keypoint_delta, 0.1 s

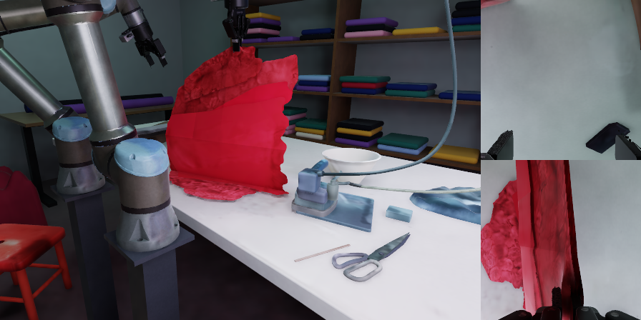R -9 -60 1089, 3 99 16, 51 -15 84, 9. L -333 -3 1333, 31 88 35, -73 -1 68, 88. Camera 411, 0 29 96, 100 0 0

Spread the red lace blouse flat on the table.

R507500512504499509495502494
